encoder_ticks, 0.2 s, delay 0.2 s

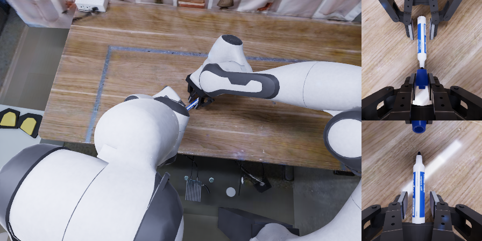R joints -12 51 42 -102 -12 132 -150, 517 83 25, -31 29 -91, 70 71 -1, 32. L joints -25 8 9 -149 -90 167 71, 443 157 74, 30 -30 -90, -71 -71 0, 17. Camera 148 108 934, 30 3 -95, 9 -100 0
1908,2627,2530,883,1906,3550,341,32,1762,2142,2151,349,1019,3949,2861,17

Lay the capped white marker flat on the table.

1908,2643,2527,888,1896,3557,341,32,1762,2142,2151,349,1019,3949,2861,0
